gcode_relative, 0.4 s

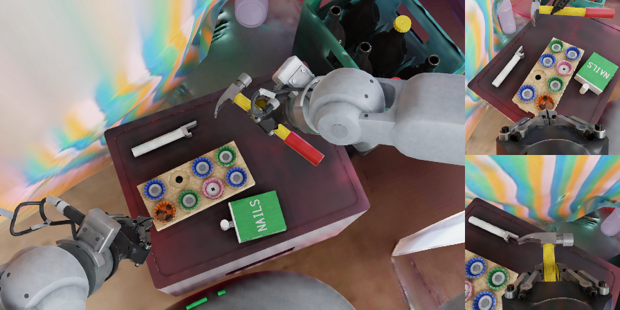R 456 -185 429, 43 25 -87, 51 -86 1, 18. L 328 45 450, 29 -40 -87, -82 -58 0, 0. Camera 136 -25 1389, 25 -10 -96, -36 -93 0

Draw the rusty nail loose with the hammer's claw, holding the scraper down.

T1 G91 G1 X0.6 Y0.2 Z-57.5 A0.1 B-0.3 C0.0 S0.0
T2 G91 G1 X0.0 Y0.1 Z0.0
